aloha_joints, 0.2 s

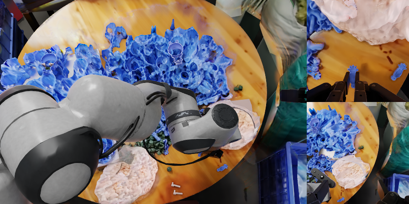R joints -4 -63 -7 -160 -2 126 -9, 353 -360 410, 48 2 -88, 0 -100 -2, 88. L joints -18 33 -38 -122 35 144 -47, 314 -169 47, 1 -1 -100, -56 -83 0, 13. Camera 73 18 965, 44 -2 -90, -4 -100 0
[-0.316, 0.574, -0.659, -2.124, 0.619, 2.512, -0.828, 0.15, -0.064, -1.094, -0.130, -2.796, -0.034, 2.196, -0.151, 1.00]

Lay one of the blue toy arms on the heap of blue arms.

[-0.178, 0.587, -0.684, -2.045, 0.573, 2.432, -0.515, 0.00, -0.064, -1.094, -0.130, -2.796, -0.034, 2.196, -0.151, 1.00]
